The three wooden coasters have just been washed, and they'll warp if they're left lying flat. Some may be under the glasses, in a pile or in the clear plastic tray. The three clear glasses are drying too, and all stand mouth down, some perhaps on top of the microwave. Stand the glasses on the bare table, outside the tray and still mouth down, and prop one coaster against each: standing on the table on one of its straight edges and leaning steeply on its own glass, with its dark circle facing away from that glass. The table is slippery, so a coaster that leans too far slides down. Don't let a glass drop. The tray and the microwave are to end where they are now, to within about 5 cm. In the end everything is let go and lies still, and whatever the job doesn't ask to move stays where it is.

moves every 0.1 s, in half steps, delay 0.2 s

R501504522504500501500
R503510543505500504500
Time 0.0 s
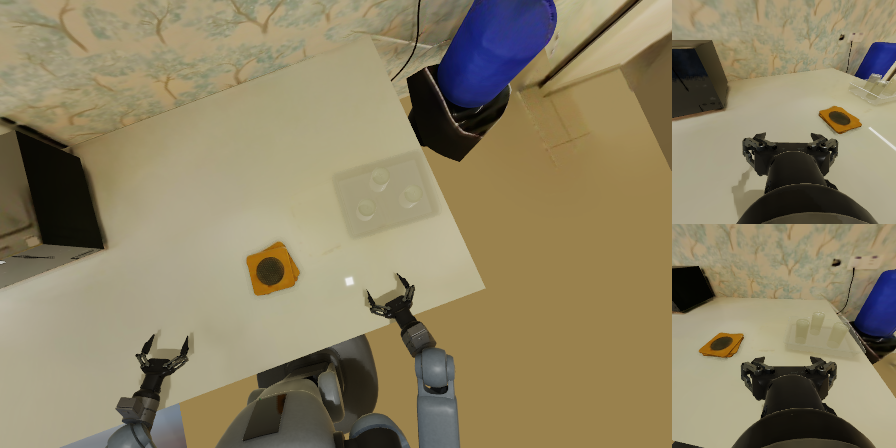C583 R533778241461559571588501548103e566733098 L372781198503559580600500497104e421743062

R506518578511500506500
R508522604515500507500e541550585
R509528619514500509493e541552600
R510532623514500509493
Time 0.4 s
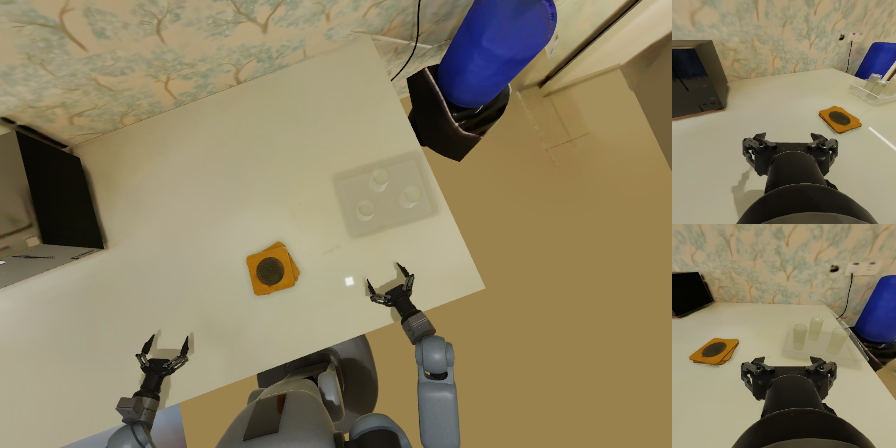C583 R533781255459551575588500548103e569741108 L372781198503559580600500497104e421743062

R503534617515500507495
R496538608511500506500
R489534577
R487524551
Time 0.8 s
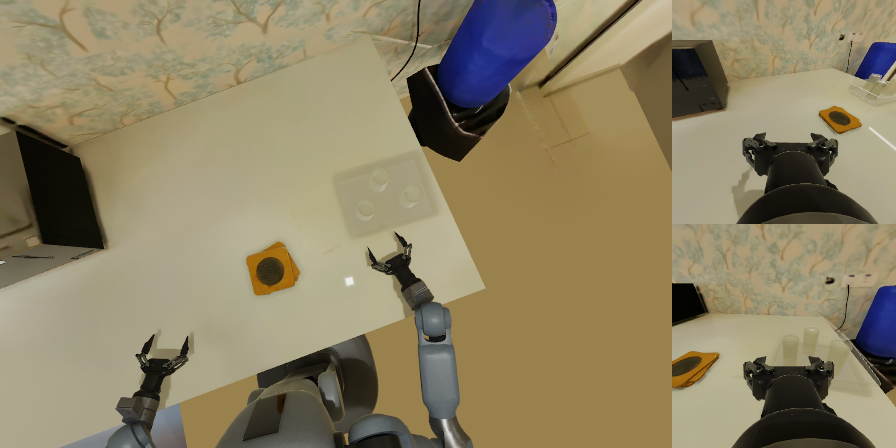C583 R532787279455541579587500549097e573751127 L372781198503559580600500497104e421743062

R490512524
R497504508
hold
hold
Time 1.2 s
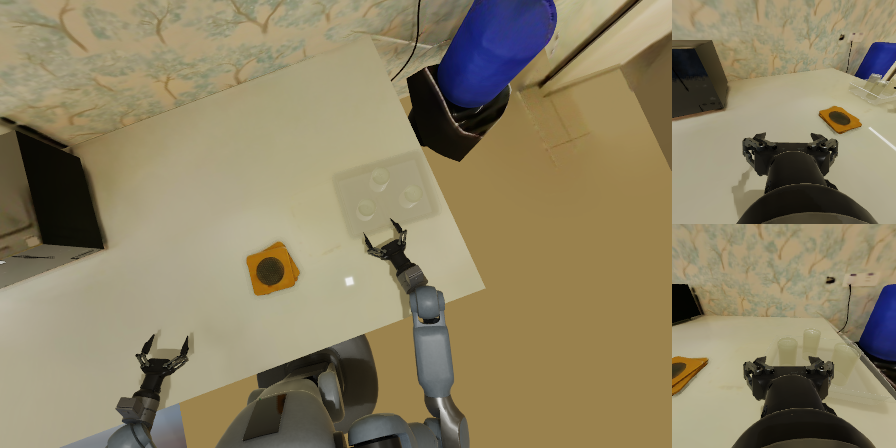C583 R530789285455541580587501549097e572755136 L372781198503559580600500497104e421743062

hold
R492510516
R485518533
R475522551
R470526560
R470524558
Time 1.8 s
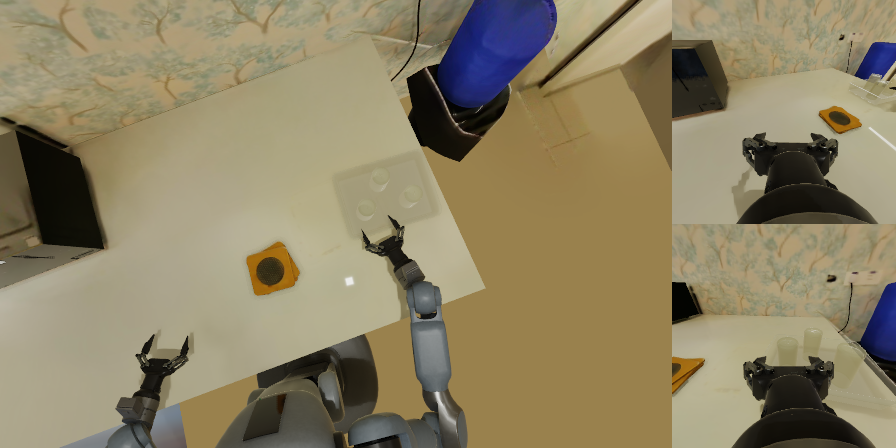C583 R527793291455541580587500549097e570758141 L372781198503559580600500497104e421743062

R475520551
R482516536
R485514527
R494508513500502500460
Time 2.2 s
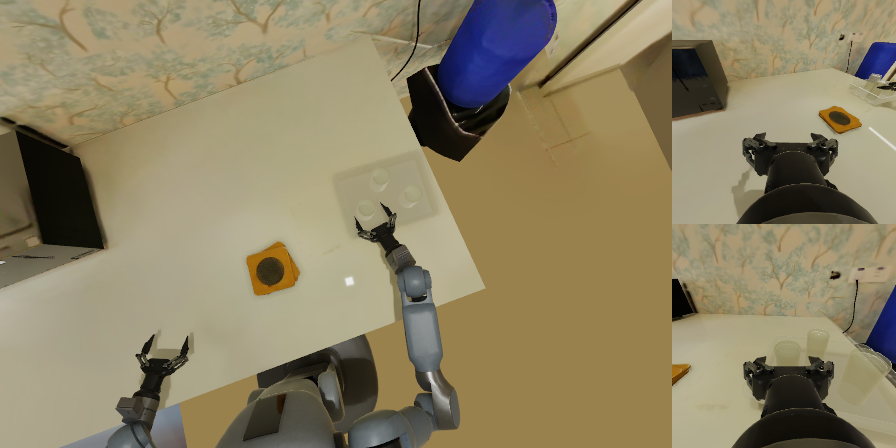C583 R522797302455541580587500549097e568761151 L372781198503559580600500497104e421743062

R496502505500500500460
R498500499500500500460
R498500499500500500460
R500498500500500500460
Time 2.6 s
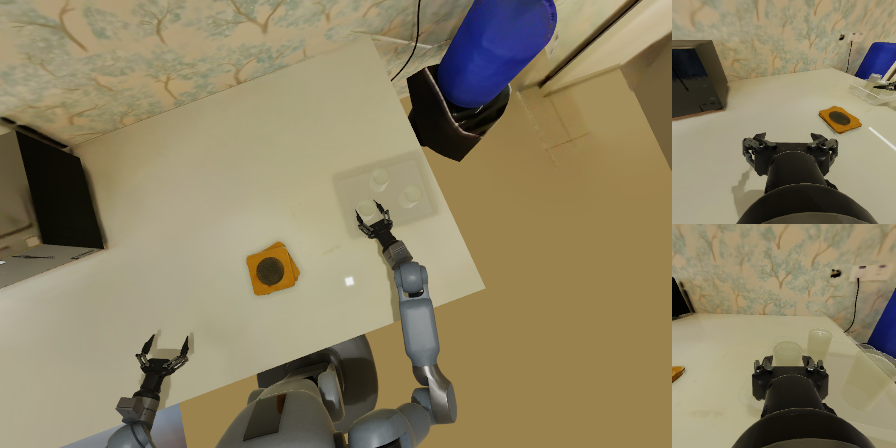C583 R521798303456541580587500548062e567762153 L372781198503559580600500497104e421743062

R500498500500500500460
R498498499500500500460
R498488499
R500476500
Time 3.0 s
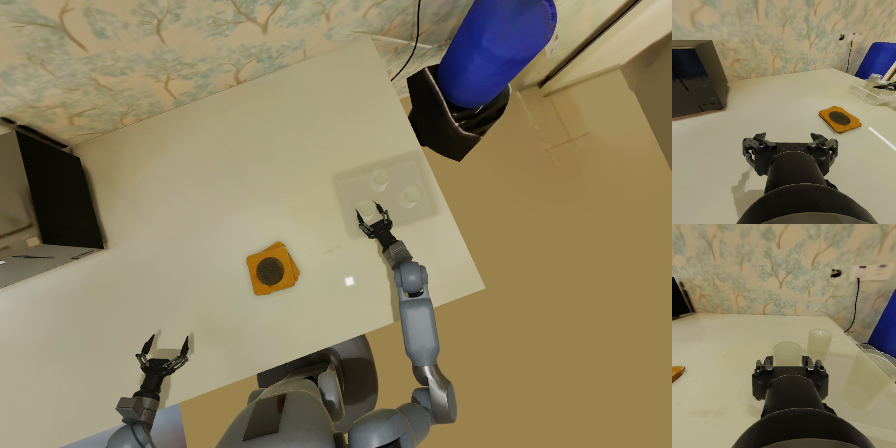C583 R521798303456541580588500548062e567762153 L372781198503559580600500497104e421743062

R501466503
R501466504
R499476502
R499488502
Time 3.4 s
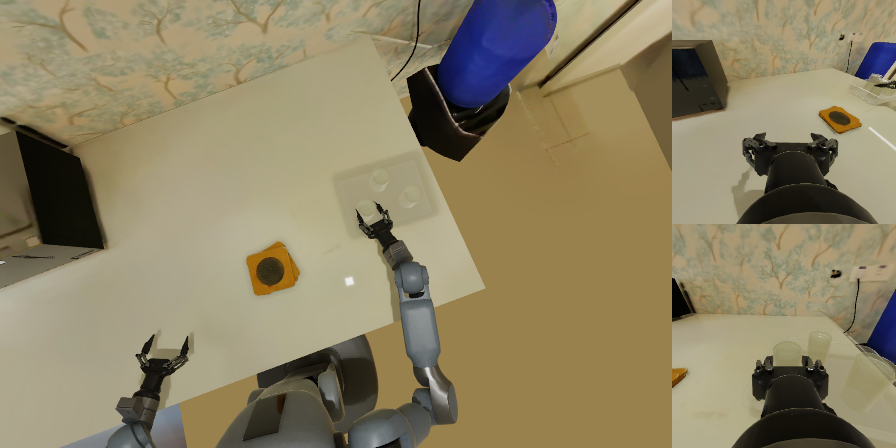C583 R521794303456542579588500548062e567762153 L372781198503559580600500497104e421743062

R501494503
R503496503
R502496501
R502496501
R501496503
R501496503
hold
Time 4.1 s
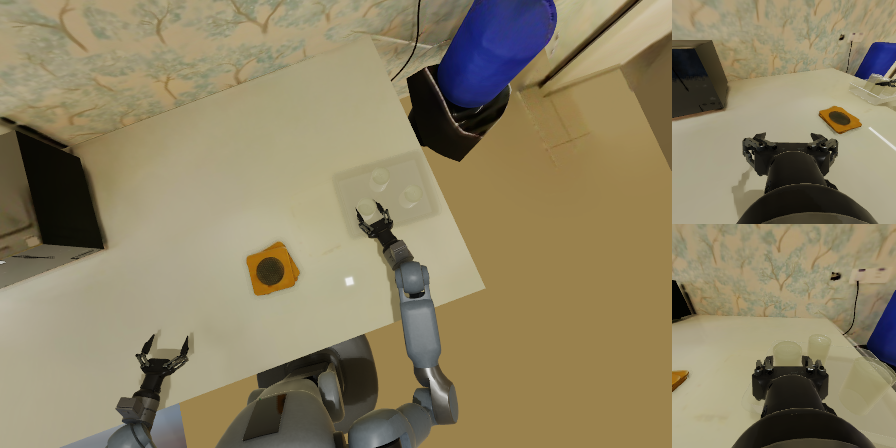C583 R521793303456542580587500548062e567761153 L372781198503559580600500497104e421743062

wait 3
R496476499
R490452499
R473424498502496501490
R460410495502494501490
R422430493502490501490
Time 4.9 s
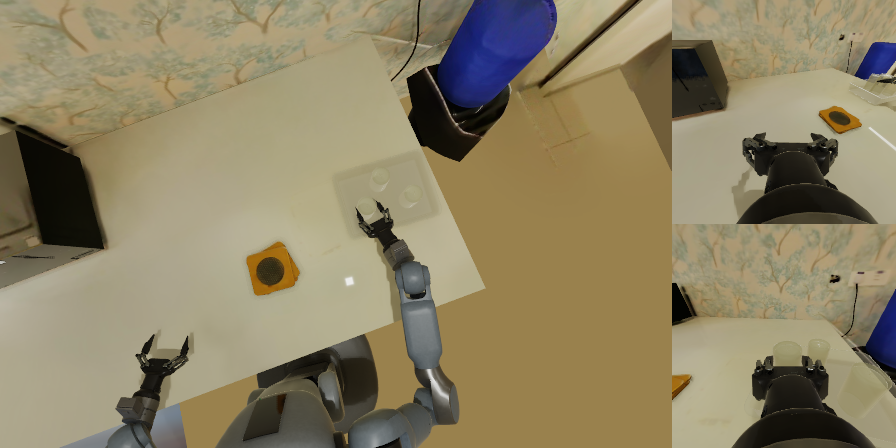C583 R519785302455542579587501549062e568761154 L372781198503559580600500497104e421743062

R390460489502484501490e506496532
R367488481500480500490e503498537
R367496481501480498490
R363500482502480501490
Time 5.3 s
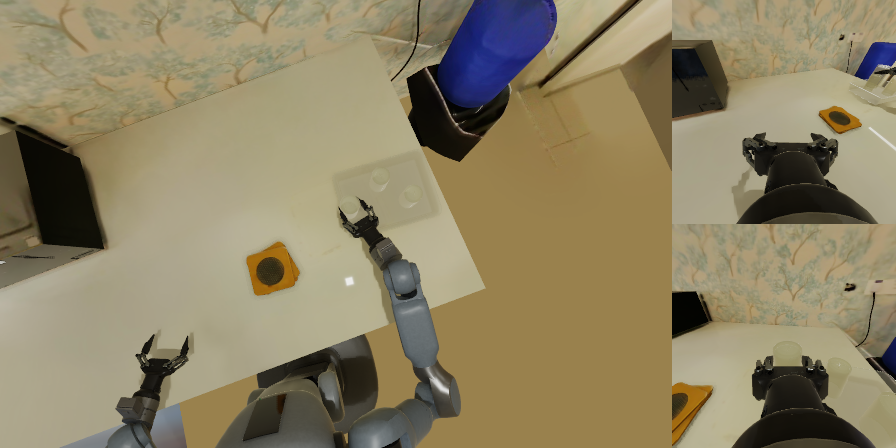C583 R500776300448542575582500557062e568761160 L372781198503559580600500497104e421743062

R361504481499482502490
R363510482500482500490e471510549
R363510482500482500490e472508554
R367514481500482500490
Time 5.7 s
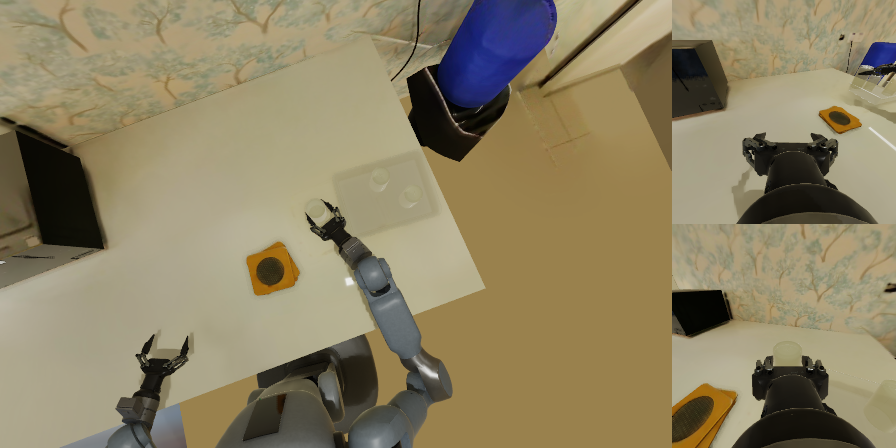C583 R472776297438541567574500567062e562764169 L372781198503559580600500497104e421743062

R365514481500482500490
R365516481500482500490
R365514481500482500490
R365516481500482500490e443504557
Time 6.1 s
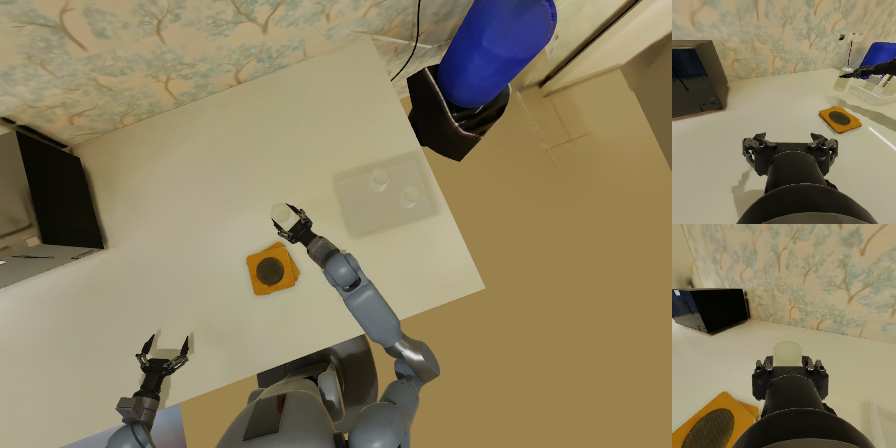C583 R444779293430541559564500576062e553766179 L372781198503559580600500497104e421743062

R363514480500482500490e440498560
R365516481498482499490
R365514481500480500490
R367516483500480500490
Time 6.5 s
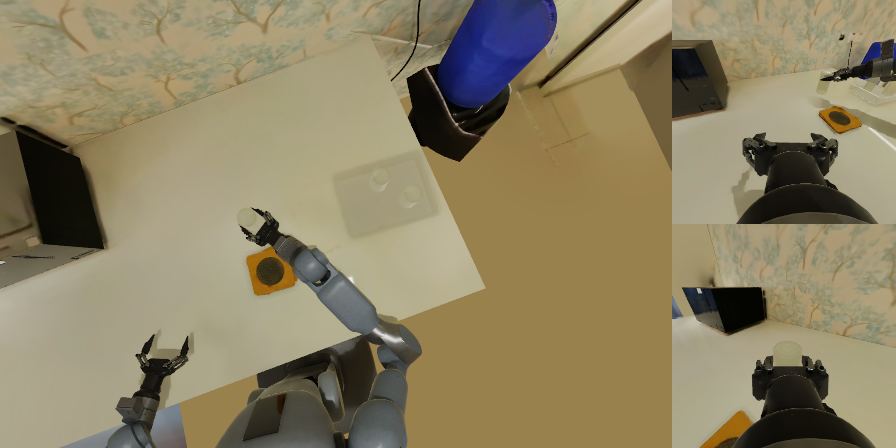C583 R417782288423541549554500584062e540766190 L372781198503559580600500497104e421743062

R367518483500482500490
R367518481500482500490e425474561
R368520479499482497490e424464563
R394526488501486496490
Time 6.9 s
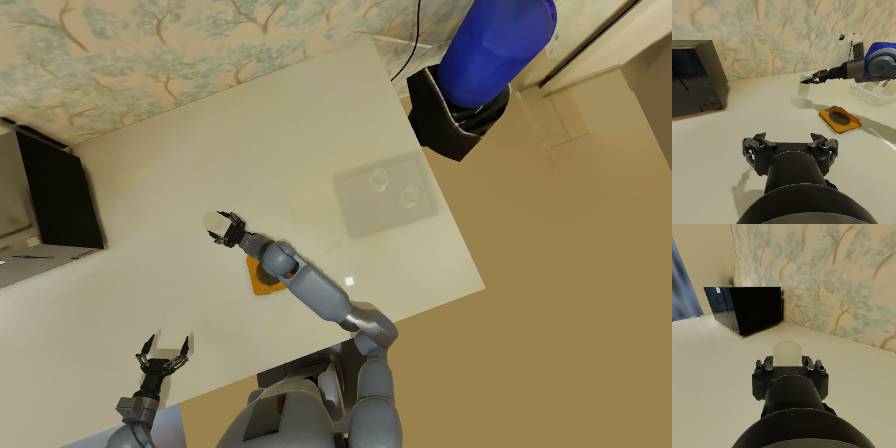C583 R389785284416540538542501591062e524764200 L372781198503559580600500497104e421743062

R415530489501488498490
R458552494499494497490
R485562499e491488516
R499552497e506488519
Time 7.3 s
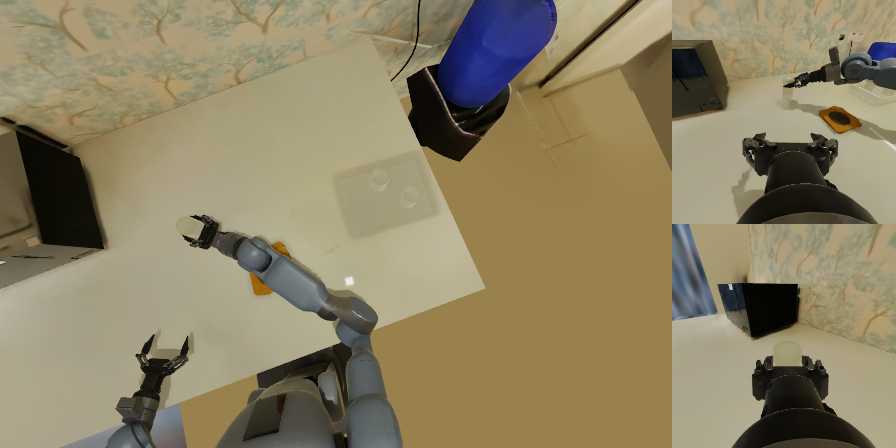C583 R371790282414540531534500594062e513759207 L372781198503559580600500497104e421743062

R502532501
R499514502
R496514499
R495510496500500500535e503492511
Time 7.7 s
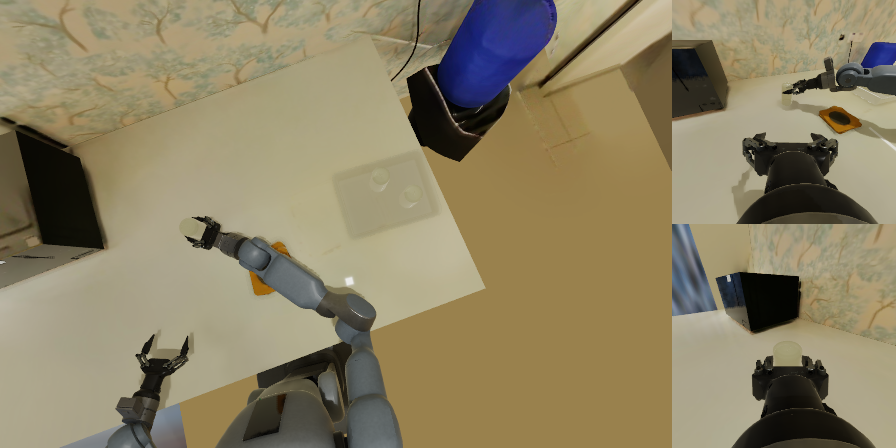C583 R372798283414541531535500594062e512758210 L372781198503559580600500497104e421743062

R494504494500500500535e503492511
R499504497501498498531
R501504498501500498513
R501504498
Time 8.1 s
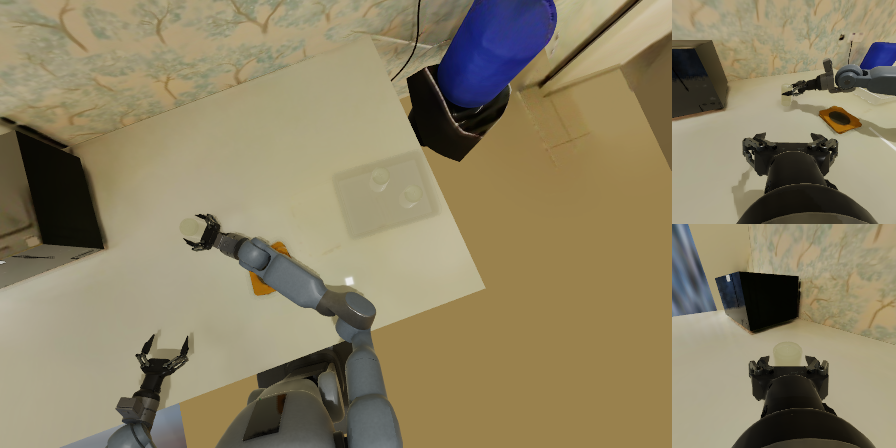C583 R371798282414540531534501594094e512757211 L372781198503559580600500497104e421743062

R501506496
R501506496
R501504498
hold
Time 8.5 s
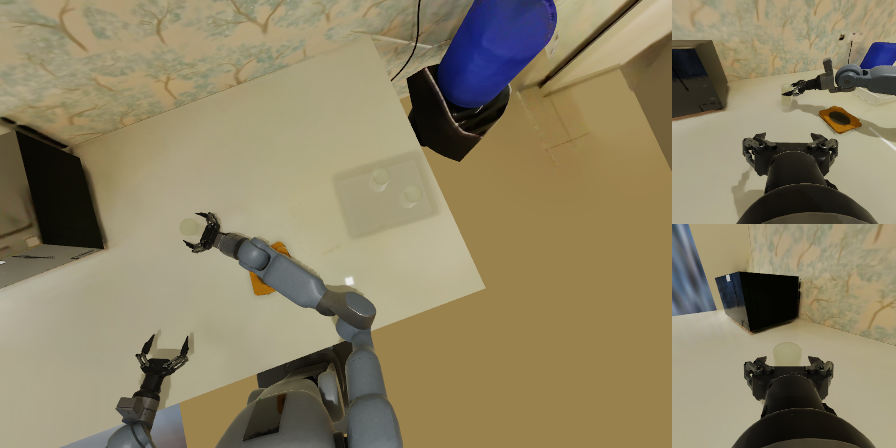C583 R371798282414541532535500594096e512757211 L372781198503559580600500497104e421743062

hold
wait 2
R517488493
R534478486
R566458480
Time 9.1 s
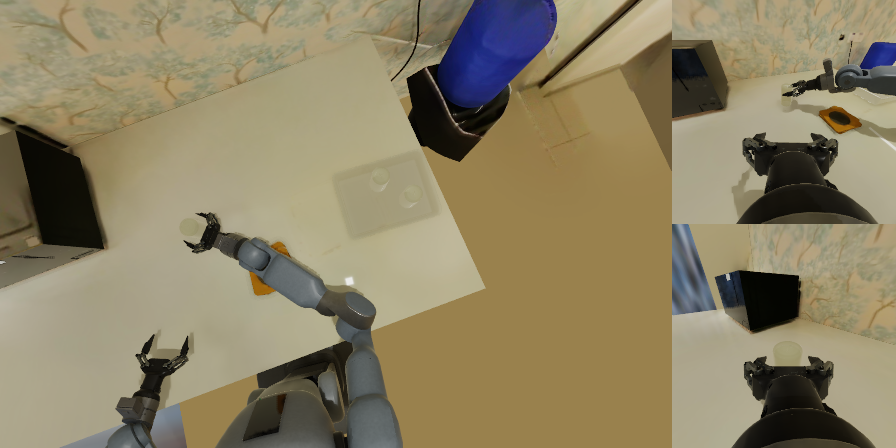C583 R372798281415541532535500594096e516757210 L372781198503559580600500497104e421743062

R585444471e604500492
R607454483501514503500e611508471
R616470492501526503500
R620486489499528504500
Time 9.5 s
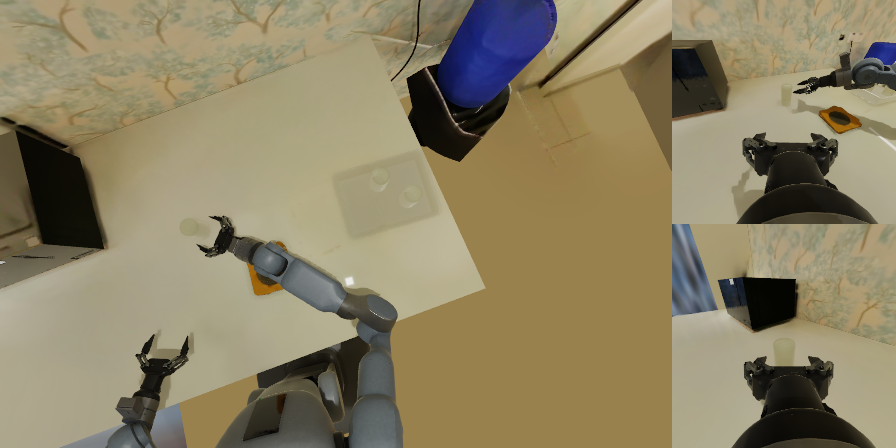C583 R391791280417542537540499592096e532759206 L372781198503559580600500497104e421743062

R620486500499528502500
R621490502499530502500
R621488502499530502500
R624492501499530502500
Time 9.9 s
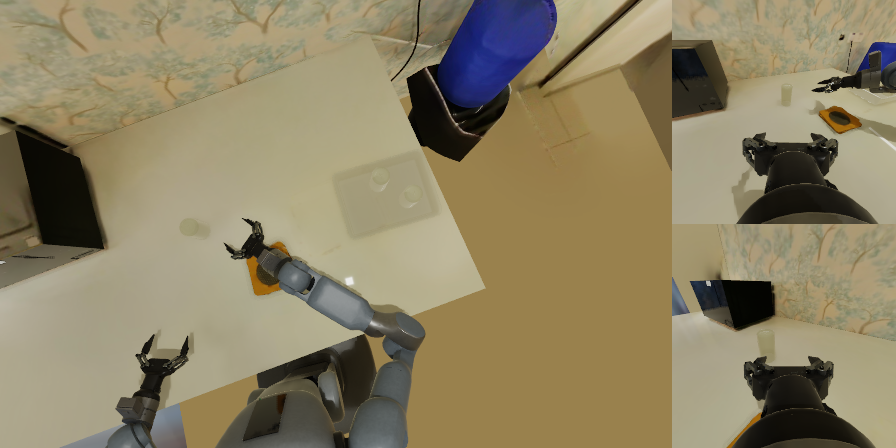C583 R420790280428542556562500579096e552761191 L372781198503559580600500497104e421743062

R625490504501530503500
R624492501499530502500
R625494504499530502500
R625492505501530503500
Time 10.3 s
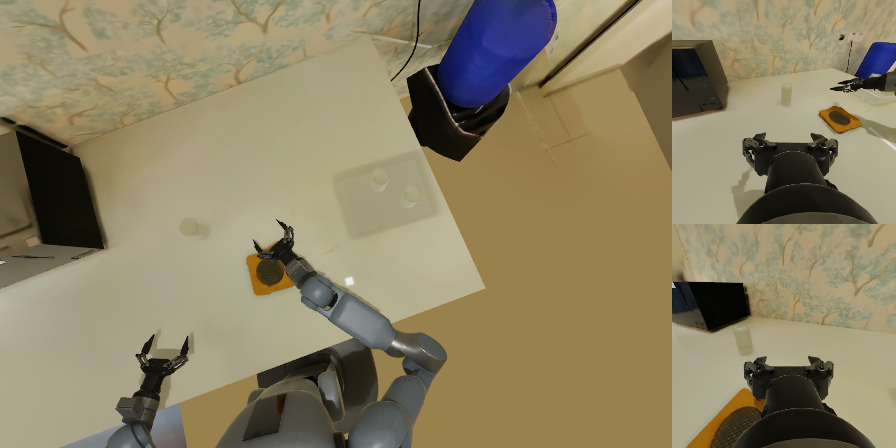C583 R447789281443541571578500563096e565760177 L372781198503559580600500497104e421743062

R627496506500532500500
R625494505500532500500e533486433
R625492505499530502500e528486434
R627496504500532500500
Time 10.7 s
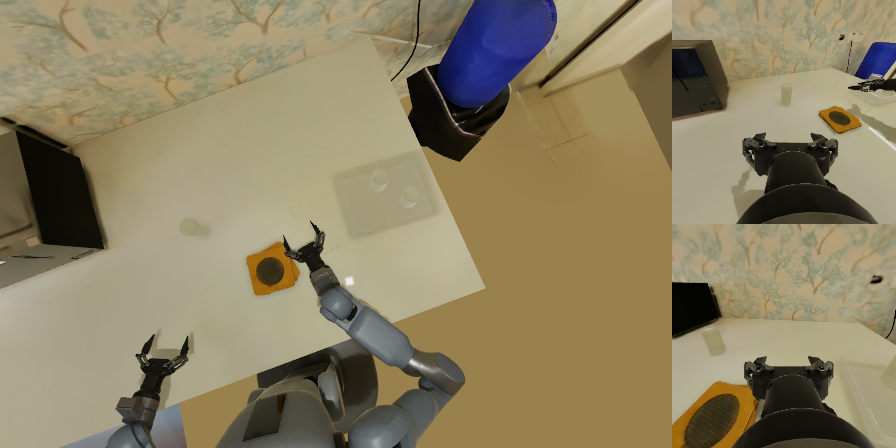C583 R471788283459541581589500545096e573757166 L372781198503559580600500497104e421743062

R628496507500532500500
R625496505499530502500
R630494507500532500500
R628496507500532500500e503492446
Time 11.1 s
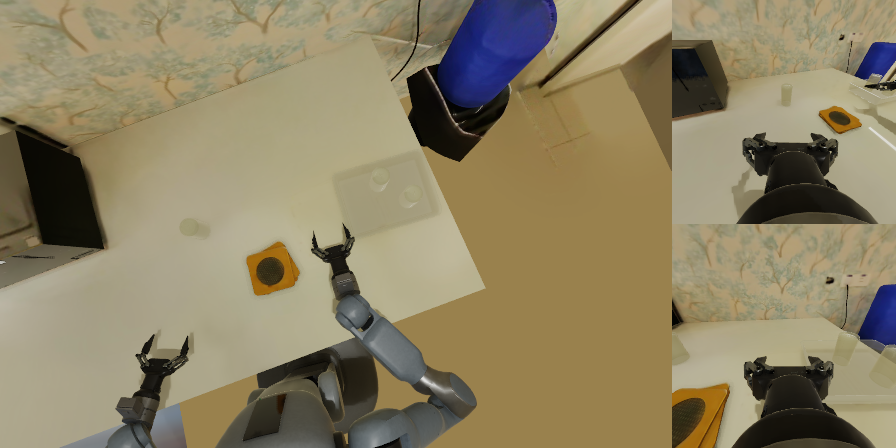C583 R498787285478541589597500524096e578754154 L372781198503559580600500497104e421743062

R628496507500532500500e496496448
R631498505500532500500
R628496507502532501500
R630498507502532501500
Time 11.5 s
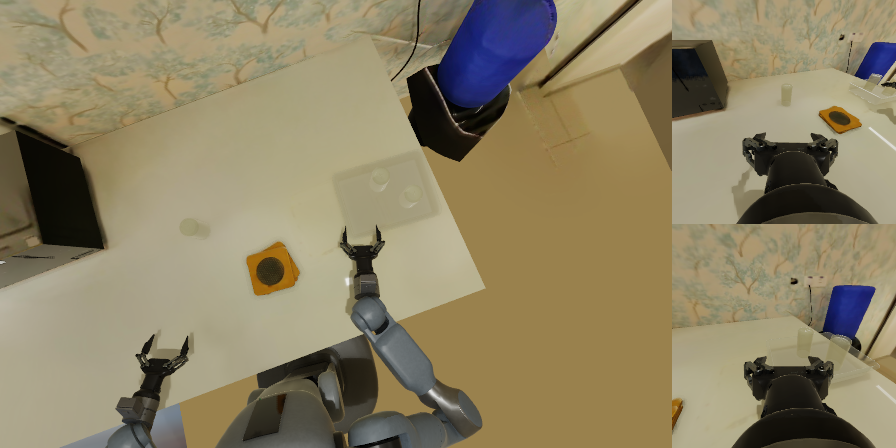C583 R528786286502541591600500498096e579751145 L372781198503559580600500497104e421743062

R631502505499532502500
R614506519499528502500e476518490
R594512533500522500500e470528507
R558518540500512500500
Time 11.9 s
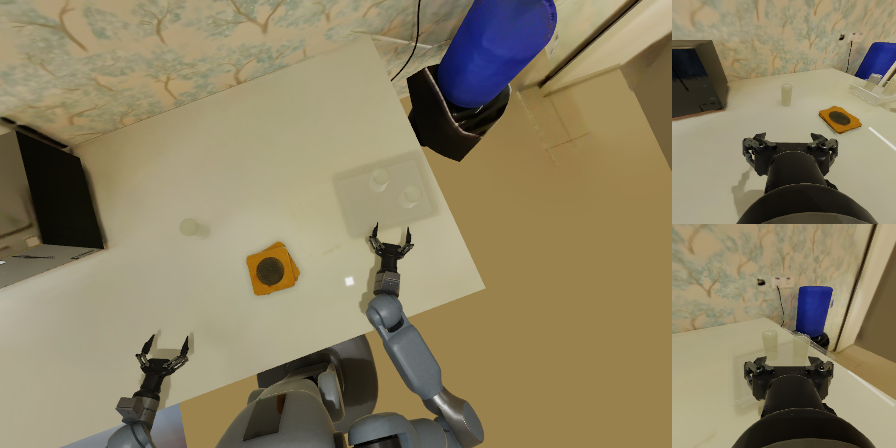C583 R552787289521541589597500477096e578752142 L372781198503559580600500497104e421743062

R532518542
R511512525
R506504508
hold
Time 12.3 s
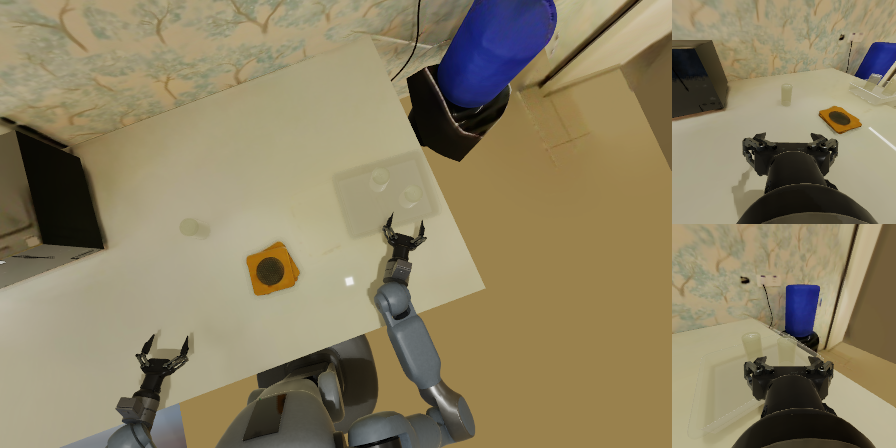C583 R558790295524541588597500474096e575755145 L372781198503559580600500497104e421743062

hold
R506508521
R511516537
R517522556
R520528566
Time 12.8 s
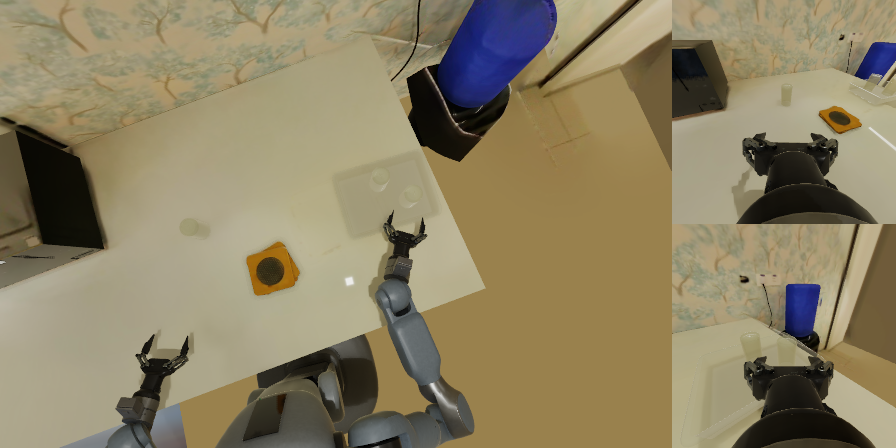C583 R559791298524541588597500474096e575756149 L372781198503559580600500497104e421743062

R521524564
R520522555
R516516541
R513512530
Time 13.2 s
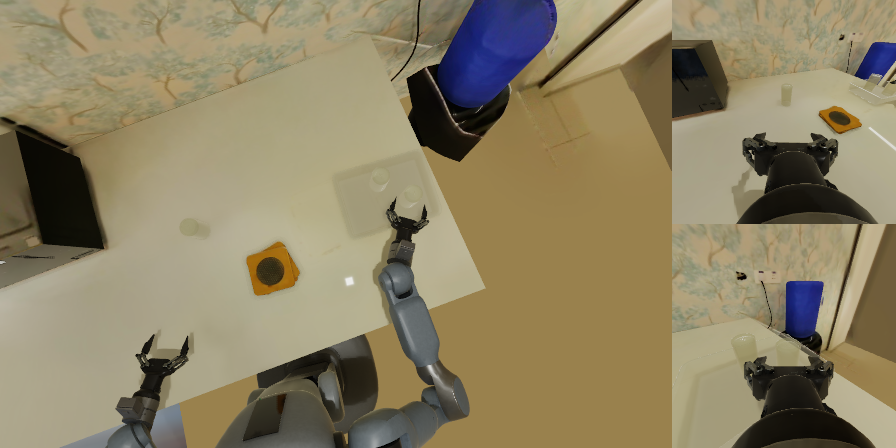C583 R562797312523541588597501474096e573758158 L372781198503559580600500497104e421743062

R506506515500500500460
R503502505500500500460
R501500503500500500460
R501498503500500500460
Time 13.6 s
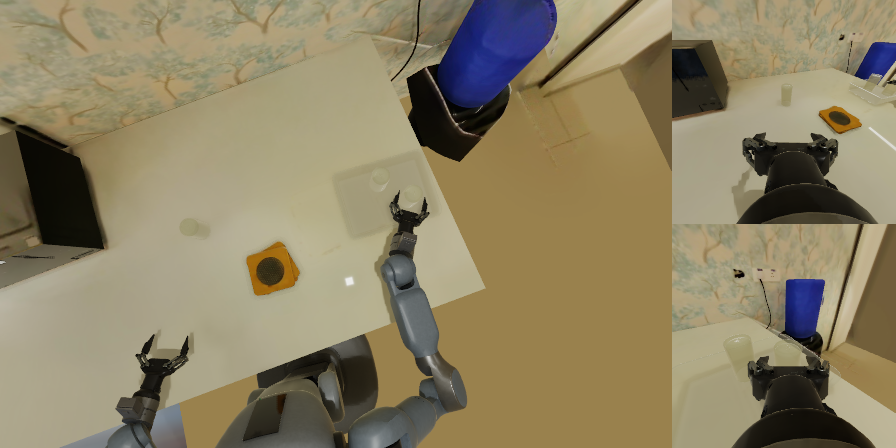C583 R564798314524541588597500474067e572758162 L372781198503559580600500497104e421743062

R499498502500500500460
R499498502500500500460
R499498502500500500460
R502486501
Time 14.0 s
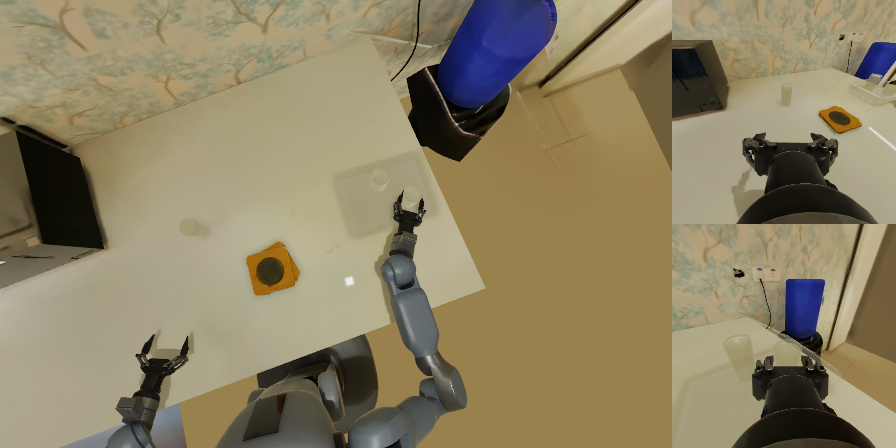C583 R563798314524541588597500474062e572758162 L372781198503559580600500497104e421743062

R500476500
R501468503e497502497
R499468502e497504497
R500480500
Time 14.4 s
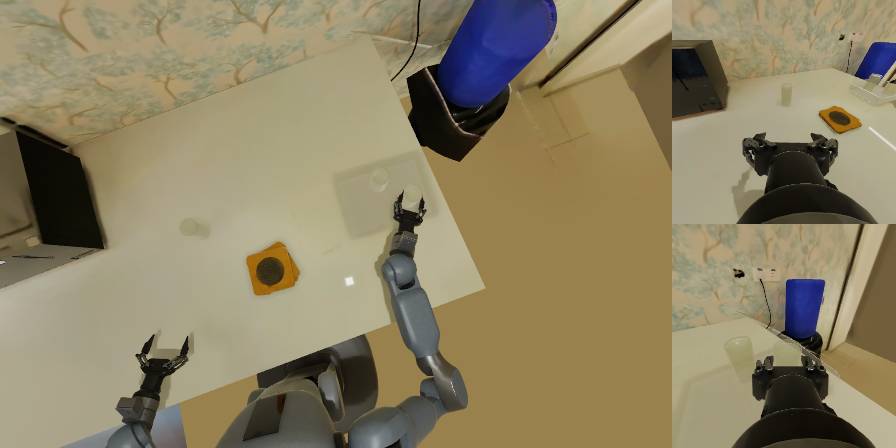C583 R564794314524542588597500474062e572758162 L372781198503559580600500497104e421743062

R498490499
hold
hold
hold
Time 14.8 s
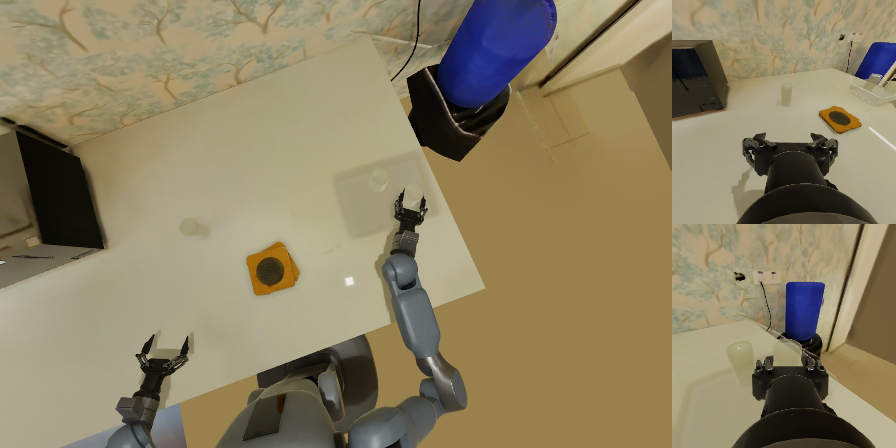C583 R564792314524542588597500474062e572758161 L372781198503559580600500497104e421743062

R496478494
R489458490
R470428484502496501490
R458410475502492501490
R426428469504488499490
R399454462504484499490
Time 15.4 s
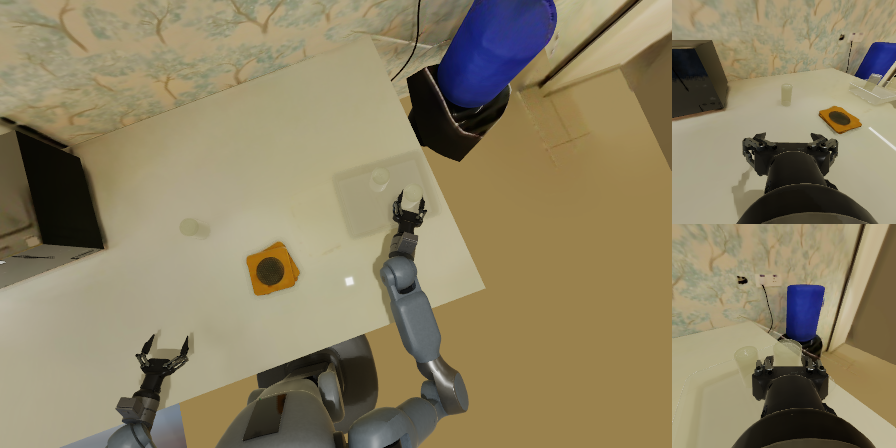C583 R559781311522543588597500476062e573758160 L372781198503559580600500497104e421743062

R374484460499480502490e504496495
R372488466500482500490e501498509
R368488477502482501490
R365490487502482501490
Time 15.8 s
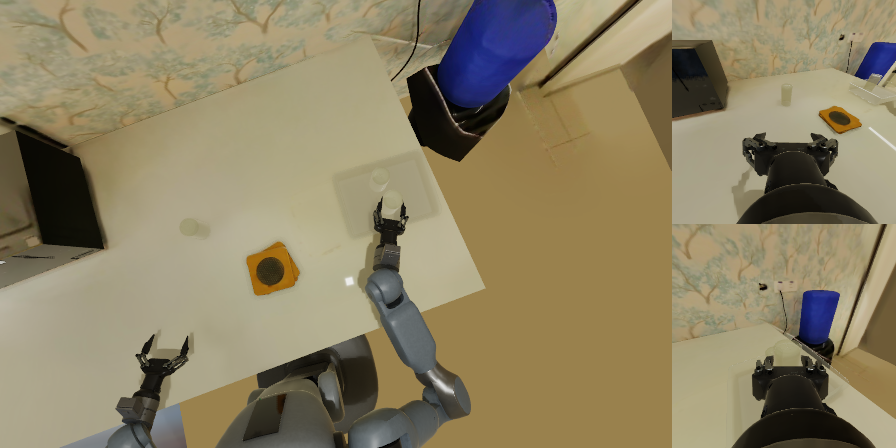C583 R536776303512542590599500487062e573758159 L372781198503559580600500497104e421743062

R366494491502482501490
R368494492502482501490e473514544
R369498495500482500490e471512549
R366498498500482500490
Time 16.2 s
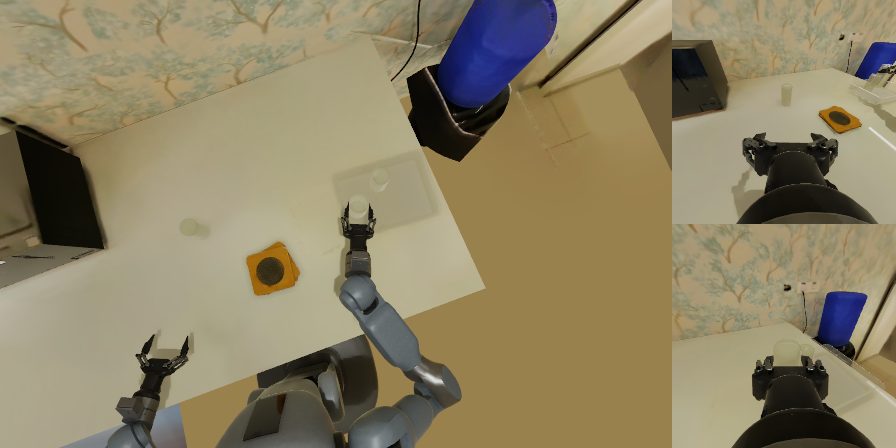C583 R506775300499541591600500502062e566762166 L372781198503559580600500497104e421743062

R368506503502482501490
R370512505501482503490
R374518511500484500490
R371520514500482500490e448508563
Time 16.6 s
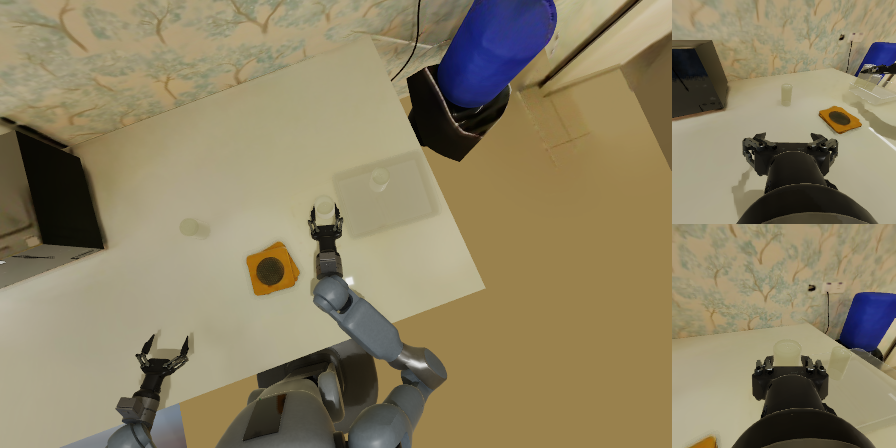C583 R479777300487541590599500514062e557765176 L372781198503559580600500497104e421743062

R372524517500482500490e450502563
R376524518501484498490
R372524517500484500490
R372524517500482500490
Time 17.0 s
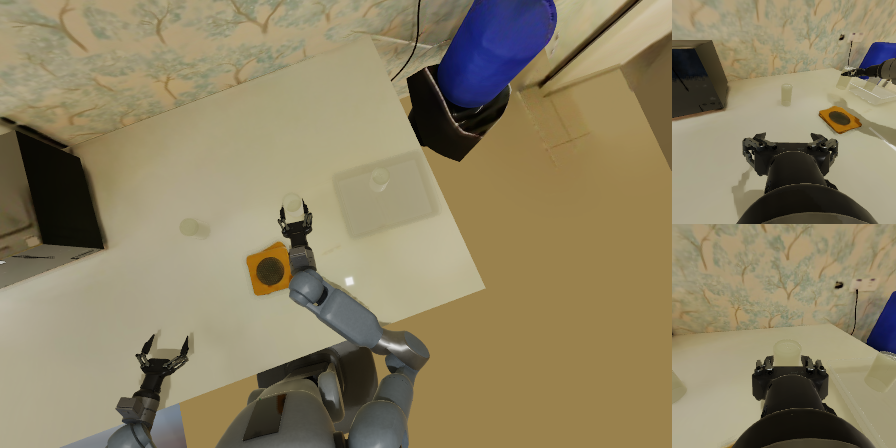C583 R456781303477541588597500525062e546766185 L372781198503559580600500497104e421743062

R376524518501484498490
R379524517501484498490e436484559
R403530512500488500490e455482553
R434536514501492498490
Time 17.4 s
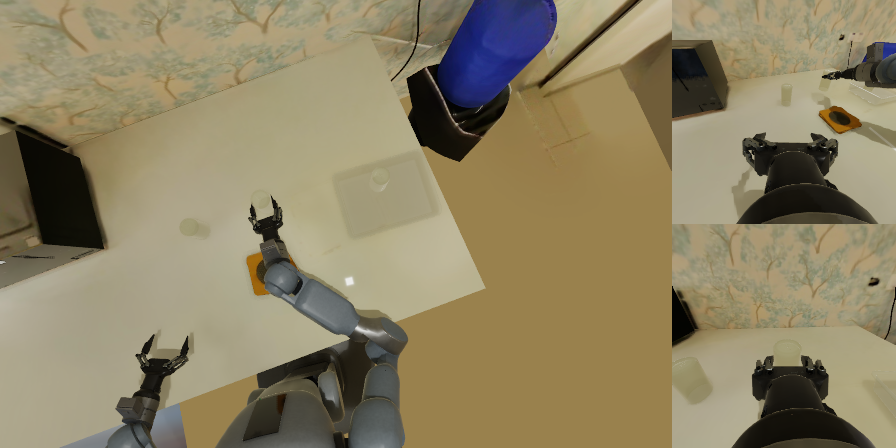C583 R427787306465541584592501538062e532766195 L372781198503559580600500497104e421743062

R466550508
R487554502
R500542500
R499526497e506492513
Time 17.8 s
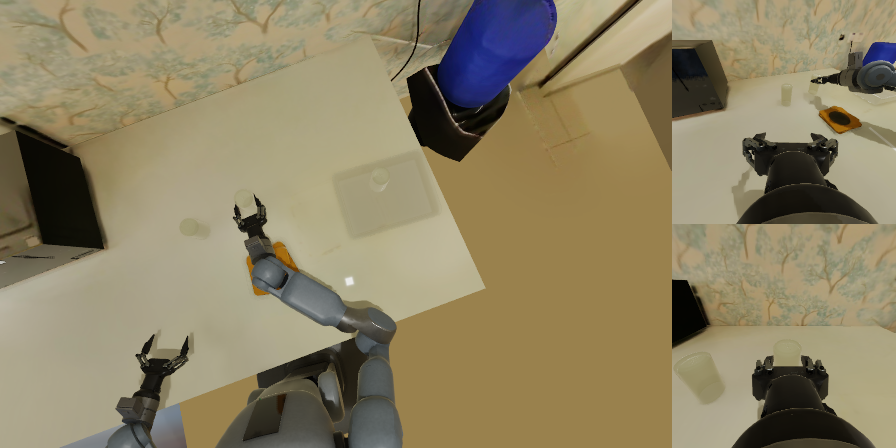C583 R421794307463541583591500540062e527764200 L372781198503559580600500497104e421743062

R496514499e509490518
R501510504
R501506503500500500535
R500506500500500500535
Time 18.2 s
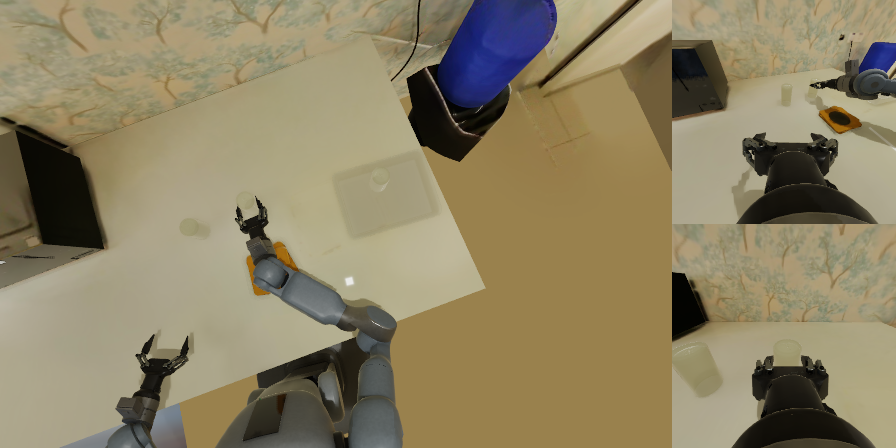C583 R421799307463541583591500540063e528764201 L372781198503559580600500497104e421743062

R500506500500500500531
R501504498500498500513
R499504497
hold
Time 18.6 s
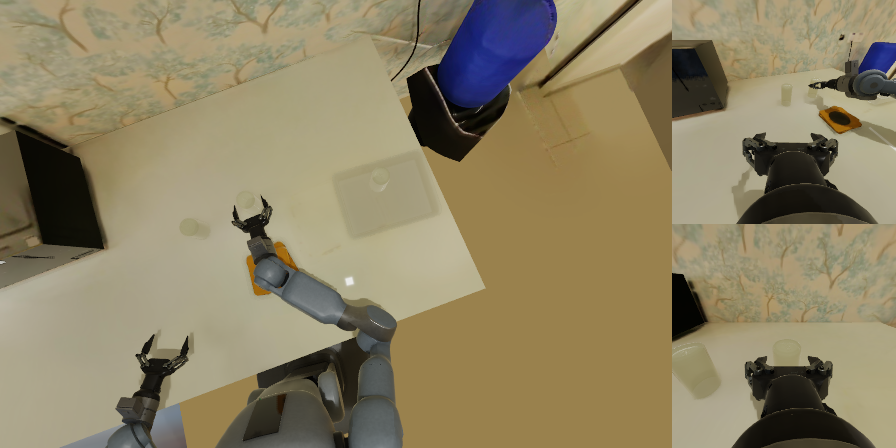C583 R420799307462541583591501541096e528763201 L372781198503559580600500497104e421743062

hold
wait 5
R508488482
R516474463
R532460441
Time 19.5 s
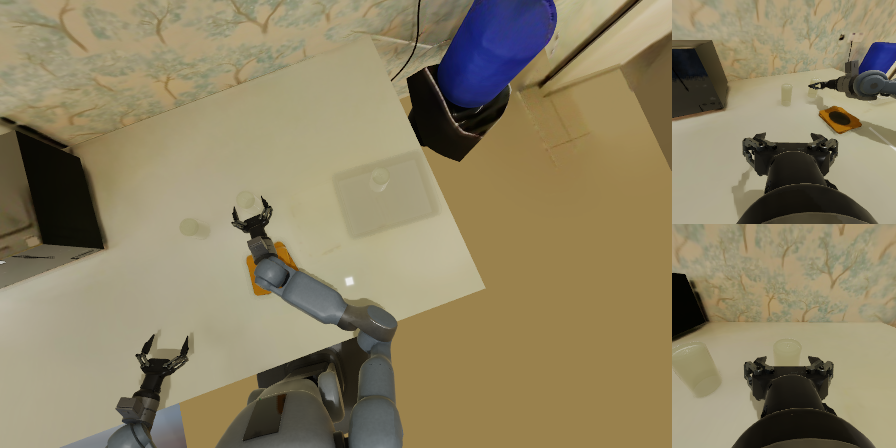C583 R422798305463541583591500541096e532764199 L372781198503559580600500497104e421743062

R541448427
R571460452499508502500
R595474481499514502500
R622488500500516500500
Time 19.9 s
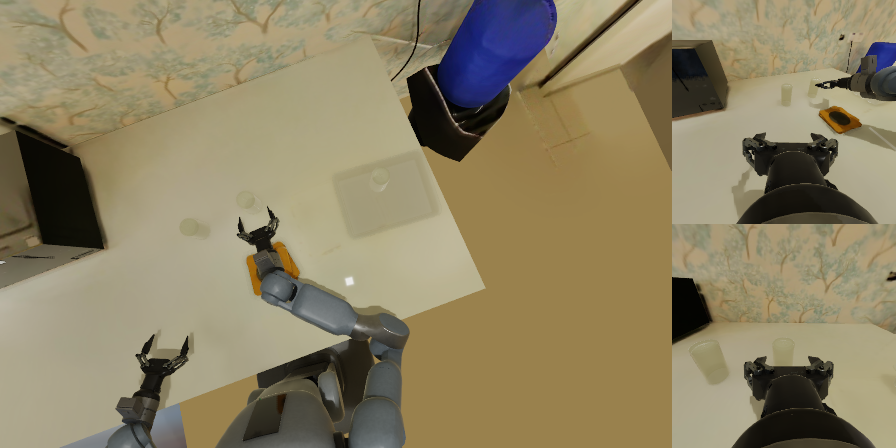C583 R431791295464541584592500539096e541764194 L372781198503559580600500497104e421743062

R631490505500518500500
R634490509500518500500
R632490508499518502500
R635492507500518500500e561486444
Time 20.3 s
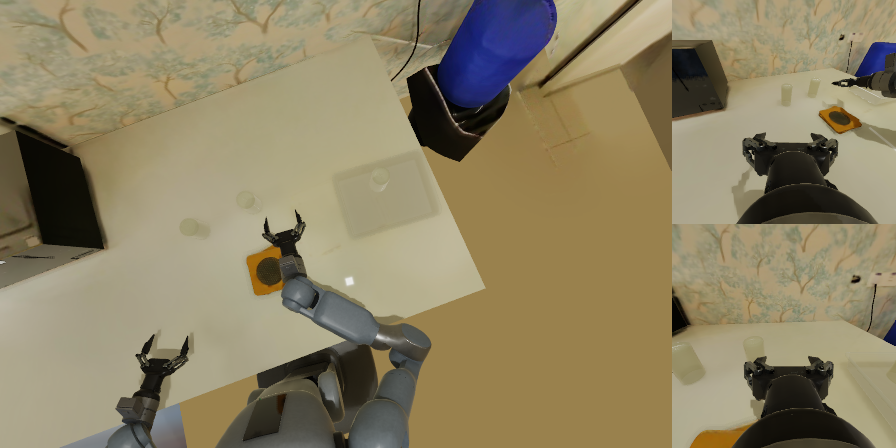C583 R458789296475541588596500527096e555763186 L372781198503559580600500497104e421743062

R633492506500518500500e556486440
R635496507500518500500
R636492509502518501500
R635494507500518500500
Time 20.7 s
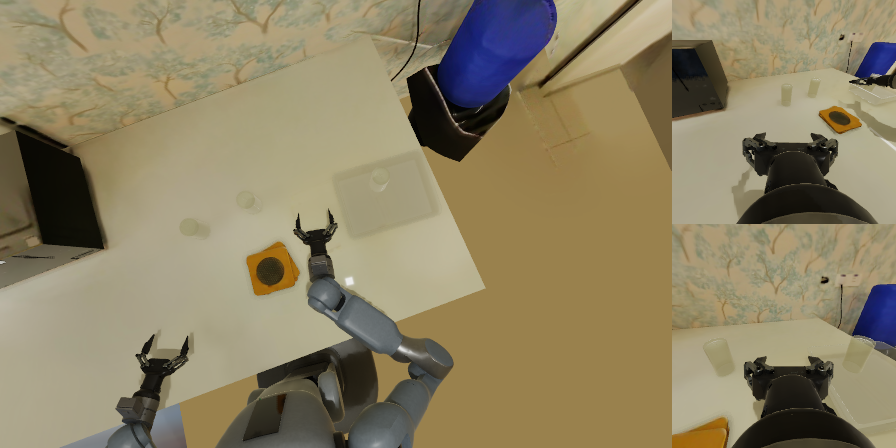C583 R486788298488541590599500514096e568758177 L372781198503559580600500497104e421743062

R635494507500518500500e545474452
R634492509500518500500e539476452
R635496507500518500500
R615500521500516500500
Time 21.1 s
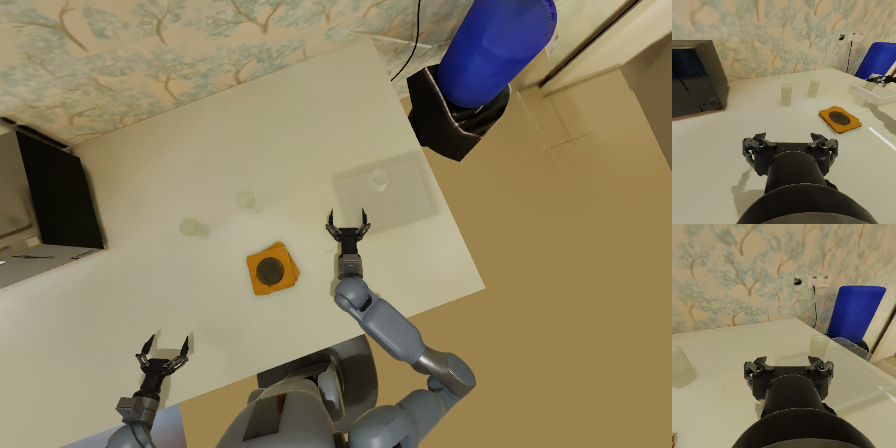C583 R514787300499541591600501501096e578752169 L372781198503559580600500497104e421743062

R595508531498514499500
R558514540500508500500
R529518545e482516515
R510512527e482516509
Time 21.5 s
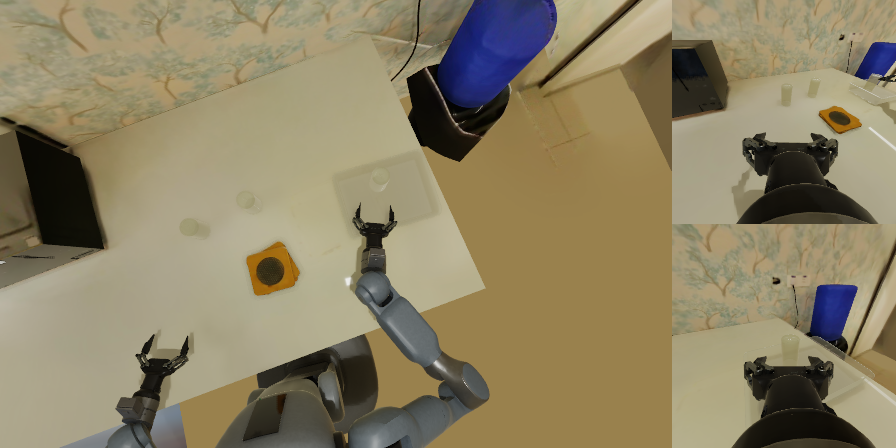C583 R533789307507541591600501492096e582749166 L372781198503559580600500497104e421743062

R506506508
hold
hold
hold
